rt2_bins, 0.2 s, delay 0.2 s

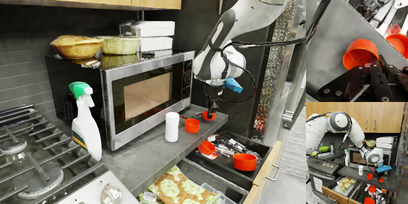R 554 -322 41, 5 -8 -100, -70 71 -10, 6. Camera 147 451 451, 66 -65 -38, -70 -71 1

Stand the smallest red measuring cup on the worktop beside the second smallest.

0 128 128 128 128 128 128 255
